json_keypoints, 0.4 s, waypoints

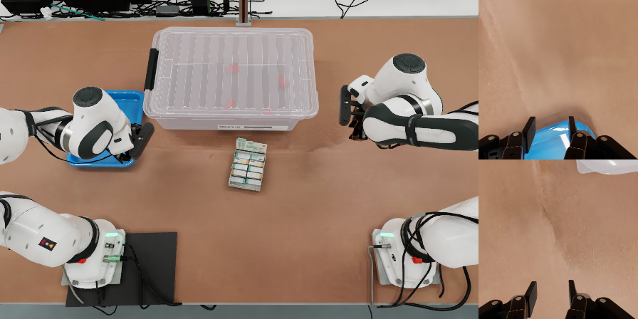R 347 -360 152, 0 0 -100, 99 -13 0, 42. L 303 400 86, -2 0 -100, -93 37 2, 42. Camera -82 21 1040, 35 1 -94, 0 -100 -1
{"right": {"points": [346.7, -360.0, 272.4, 316.0, -355.5, 152.4, 377.3, -363.6, 152.4]}, "left": {"points": [304.9, 400.5, 206.4, 273.8, 411.8, 86.9, 331.6, 388.7, 85.9]}}

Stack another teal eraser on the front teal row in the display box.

{"right": {"points": [346.7, -360.0, 272.4, 316.0, -355.4, 152.5, 377.1, -363.5, 152.4]}, "left": {"points": [374.9, 526.9, 201.7, 346.7, 543.3, 82.1, 401.3, 513.3, 81.3]}}
